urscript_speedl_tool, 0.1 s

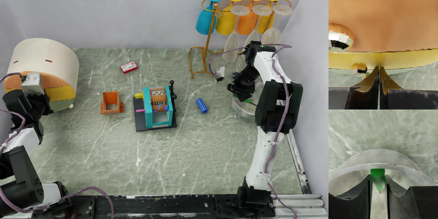R 341 889 606, -21 98 2, 18 2 98, 16. L -408 826 543, -6 36 93, 100 0 6, 0. Camera 960, 3 85 52, 100 -3 0

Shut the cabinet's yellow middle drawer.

speedl(in_tool([0.002, 0.003, 0.000, -0.01, 0.01, -0.01]), a=5) # right
rq_move(165) # right
speedl(in_tool([-0.036, 0.007, -0.062, -0.01, -0.13, -0.03]), a=5) # left
rq_move(255) # left
